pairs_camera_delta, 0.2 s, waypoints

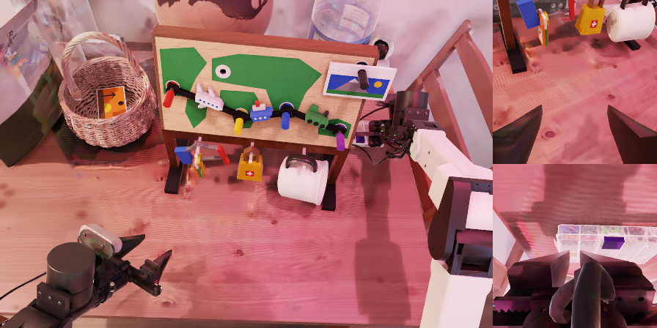R 320 -73 1010, -2 -9 100, -100 0 -3, 12. L -166 150 744, 53 -29 80, 84 34 -43, 64. Camera 849, 3 -52 -85

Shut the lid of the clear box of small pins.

R: position x=+1 y=-3 z=-26 rotation rx=+0.1 ry=+0.0 rz=+0.0 grip=+2 | L: position x=+0 y=+0 z=+0 rotation rx=-0.1 ry=+0.0 rz=+0.0 grip=+1
